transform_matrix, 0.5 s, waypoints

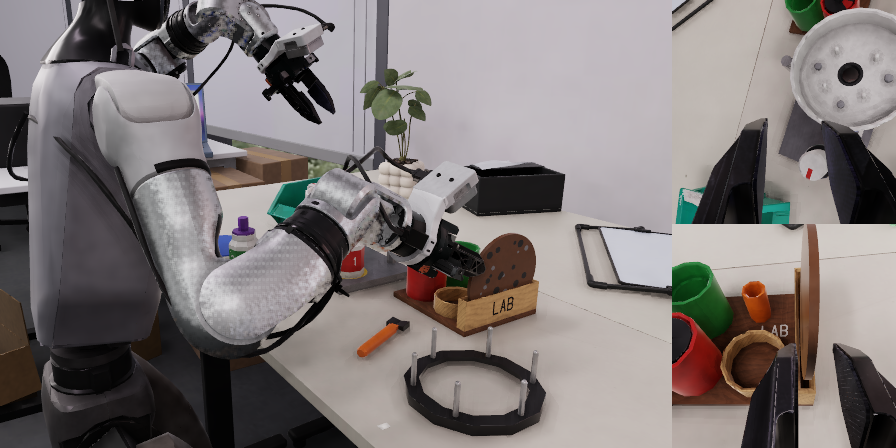R 336 -206 93, 87 2 -49, 0 -100 -5, 19. L 307 89 242, 49 -41 -77, -87 -32 -38, 28. Camera -116 -660 327, 49 82 -29, 86 -51 0
right matrix: 0.487 0.000 0.873 0.336 -0.040 -0.999 0.022 -0.206 0.873 -0.045 -0.486 0.093; gripper: 0.019
left matrix: 0.089 -0.867 0.491 0.307 -0.852 -0.321 -0.414 0.089 0.517 -0.381 -0.767 0.242; gripper: 0.028

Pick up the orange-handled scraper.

right matrix: 0.771 0.364 0.523 0.249 0.304 -0.931 0.199 -0.173 0.559 0.005 -0.829 0.056; gripper: 0.029
left matrix: 0.090 -0.867 0.490 0.307 -0.852 -0.321 -0.412 0.089 0.515 -0.381 -0.768 0.242; gripper: 0.029
